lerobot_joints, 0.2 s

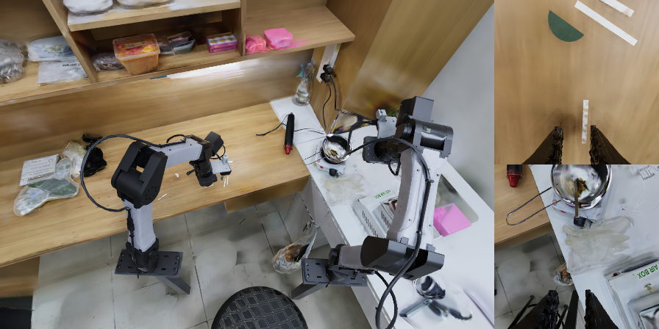R joints -14 77 99 -85 -7 -11, 271 -355 322, 46 1 -89, -2 -100 -3, 20. L joints -26 111 71 -48 0 36, 313 154 26, 3 -1 -100, -89 -45 -2, 21. Camera -176 -2 917, 55 0 -84, 4 -100 3
{"right_j1.pos": -14.3, "right_j2.pos": 76.8, "right_j3.pos": 99.0, "right_j4.pos": -85.2, "right_j5.pos": -6.9, "right_j6.pos": -11.3, "right_grip.pos": 21, "left_j1.pos": -26.4, "left_j2.pos": 110.7, "left_j3.pos": 71.4, "left_j4.pos": -48.3, "left_j5.pos": -0.4, "left_j6.pos": 36.4, "left_grip.pos": 22}

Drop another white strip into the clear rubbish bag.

{"right_j1.pos": -14.3, "right_j2.pos": 76.8, "right_j3.pos": 99.0, "right_j4.pos": -85.2, "right_j5.pos": -6.9, "right_j6.pos": -11.3, "right_grip.pos": 21, "left_j1.pos": -26.5, "left_j2.pos": 115.2, "left_j3.pos": 71.6, "left_j4.pos": -48.2, "left_j5.pos": -0.6, "left_j6.pos": 35.8, "left_grip.pos": 22}
